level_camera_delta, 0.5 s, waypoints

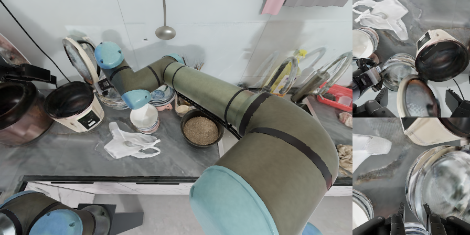R -249 562 467, -19 93 32, -47 -38 80, 30. L -401 322 322, 4 86 51, -100 3 3, 87. Camera 943, -2 86 51, 100 2 0

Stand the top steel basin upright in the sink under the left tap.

R488515509500500500499
